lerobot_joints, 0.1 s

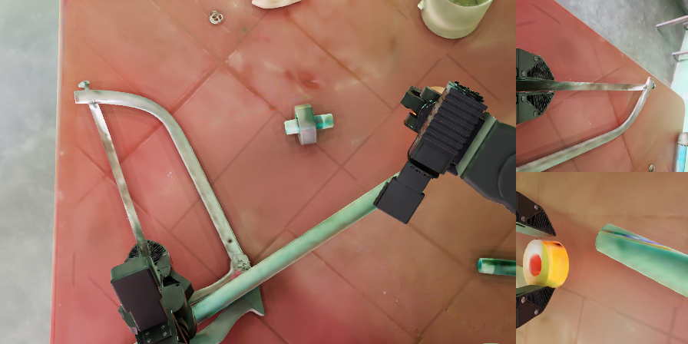R joints -10 -59 43 -124 72 23 93, 367 -333 60, 25 -40 -88, 86 51 1, 57. L joints 20 17 -19 -133 29 53 32, 377 119 43, 74 -9 -67, -11 -99 0, 14. Camera 198 42 971, 22 -12 -97, -47 -88 0
{"right_j1.pos": -10.0, "right_j2.pos": -58.8, "right_j3.pos": 42.6, "right_j4.pos": -124.0, "right_j5.pos": 72.2, "right_j6.pos": 22.5, "right_j7.pos": 93.0, "right_grip.pos": 53, "left_j1.pos": 19.8, "left_j2.pos": 17.4, "left_j3.pos": -19.3, "left_j4.pos": -133.3, "left_j5.pos": 28.9, "left_j6.pos": 53.2, "left_j7.pos": 32.2, "left_grip.pos": 13}

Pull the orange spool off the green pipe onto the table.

{"right_j1.pos": -9.7, "right_j2.pos": -55.5, "right_j3.pos": 46.1, "right_j4.pos": -119.4, "right_j5.pos": 77.5, "right_j6.pos": 22.5, "right_j7.pos": 90.8, "right_grip.pos": 15, "left_j1.pos": 19.8, "left_j2.pos": 17.4, "left_j3.pos": -19.3, "left_j4.pos": -133.3, "left_j5.pos": 28.9, "left_j6.pos": 53.2, "left_j7.pos": 32.2, "left_grip.pos": 0}
